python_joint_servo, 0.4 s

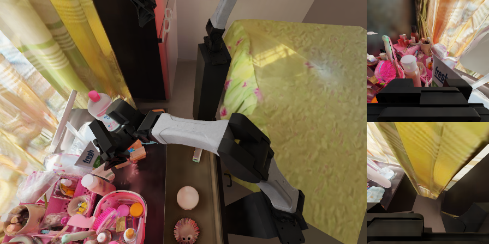R joints 0 73 72 -42 0 0, 335 -382 229, 73 1 -69, 1 -100 0, 74. L joints -37 132 104 -12 -55 -36, 528 144 103, 84 39 -37, 43 -90 3, 23. Camera 323 366 714, -10 -46 -88, -98 21 0
right.servo_j([0.005, 1.270, 1.255, -0.740, -0.008, -0.005])
right.gripper.move(0.074)
left.servo_j([-0.642, 2.305, 1.824, -0.217, -0.952, -0.627])
left.gripper.move(0.023)

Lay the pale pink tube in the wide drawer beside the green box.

left.servo_j([-0.643, 2.306, 1.820, -0.222, -0.955, -0.630])
